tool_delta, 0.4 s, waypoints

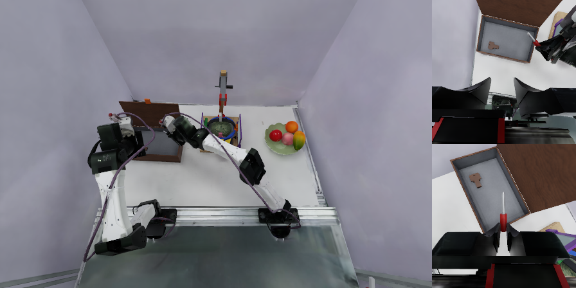R -202 808 499, -69 57 45, 48 -11 87, 16. L -332 678 359, -12 72 69, 99 0 17, 59. Camera 973, 1 87 50, 100 -2 0

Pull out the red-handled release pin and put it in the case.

R492471559504507512484 L500500500500500500501
